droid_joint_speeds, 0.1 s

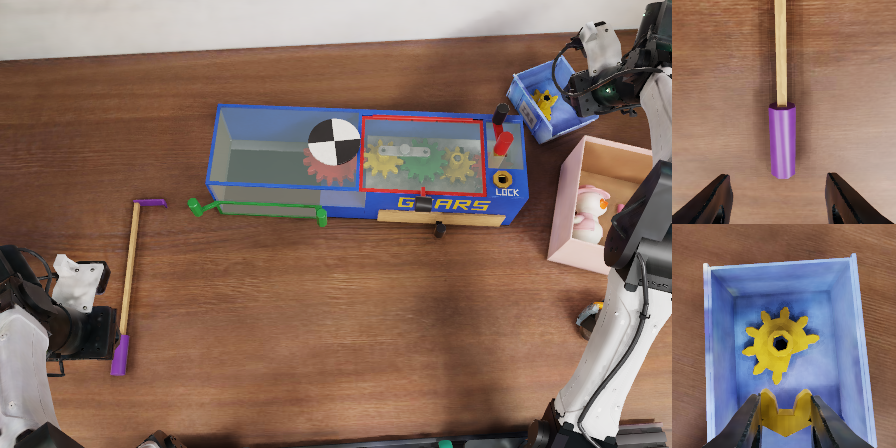R joints -19 138 122 -47 -18 -32, 558 -390 98, 50 16 -85, 29 -96 -2, 25. L joints 34 77 46 -54 4 36, 191 365 89, 11 -1 -99, -3 -100 0, 45. Camera 28 23 885, 37 -1 -93, -5 -100 -1

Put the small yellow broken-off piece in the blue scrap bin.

[0.09, 0.27, 0.26, -0.28, 0.19, -0.19, 0.87, 0.00, 0.00, 0.00, 0.00, 0.00, 0.00, 0.54]
